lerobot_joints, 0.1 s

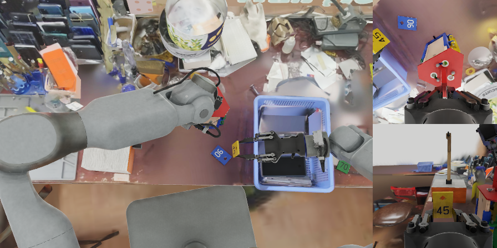R joints -13 13 -68 88 62 41 -51, 338 -178 155, 13 96 -25, 99 -14 0, 39. L joints -42 -80 89 -93 44 -32 34, 498 -121 222, 28 -26 -92, 69 72 1, 10. Camera 177 11 1228, 24 -4 -97, -18 -98 0
{"right_j1.pos": -13.4, "right_j2.pos": 13.0, "right_j3.pos": -68.3, "right_j4.pos": 88.2, "right_j5.pos": 61.8, "right_j6.pos": 41.0, "right_j7.pos": -51.1, "right_grip.pos": 44, "left_j1.pos": -42.4, "left_j2.pos": -80.0, "left_j3.pos": 88.8, "left_j4.pos": -92.8, "left_j5.pos": 44.1, "left_j6.pos": -32.1, "left_j7.pos": 34.3, "left_grip.pos": 11}

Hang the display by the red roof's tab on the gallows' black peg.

{"right_j1.pos": -13.4, "right_j2.pos": 13.0, "right_j3.pos": -68.3, "right_j4.pos": 88.2, "right_j5.pos": 61.8, "right_j6.pos": 41.0, "right_j7.pos": -51.1, "right_grip.pos": 32, "left_j1.pos": -43.1, "left_j2.pos": -79.7, "left_j3.pos": 88.5, "left_j4.pos": -93.3, "left_j5.pos": 43.4, "left_j6.pos": -32.4, "left_j7.pos": 34.5, "left_grip.pos": 0}
